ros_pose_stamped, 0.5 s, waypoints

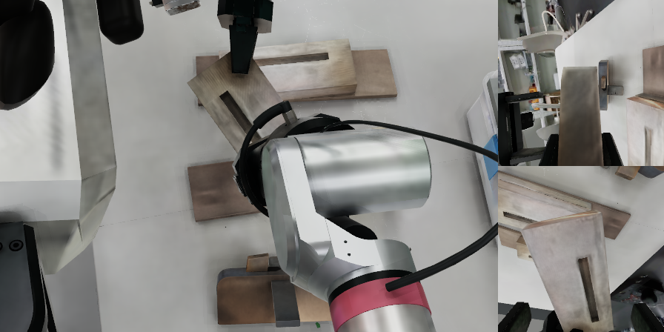R 255 -10 251, -6 46 -89, -96 -26 -6, 85. L 237 124 226, -25 -88 -42, 10 40 -91, 28. Camera 161 -311 988, 7 37 -93, 98 -19 0
right_pose: {position: {x: 0.2553, y: -0.0101, z: 0.2512}, orientation: {x: -0.774, y: 0.586, z: 0.169, w: 0.169}}
right_gripper: {position: 0.0850}
left_pose: {position: {x: 0.2370, y: 0.1243, z: 0.2257}, orientation: {x: -0.109, y: -0.834, z: 0.535, w: 0.078}}
left_gripper: {position: 0.0281}

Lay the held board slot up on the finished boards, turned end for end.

right_pose: {position: {x: 0.2533, y: 0.0204, z: 0.2274}, orientation: {x: -0.824, y: 0.507, z: 0.178, w: 0.183}}
right_gripper: {position: 0.0858}
left_pose: {position: {x: 0.2370, y: 0.1247, z: 0.2248}, orientation: {x: -0.108, y: -0.835, z: 0.534, w: 0.077}}
left_gripper: {position: 0.0133}
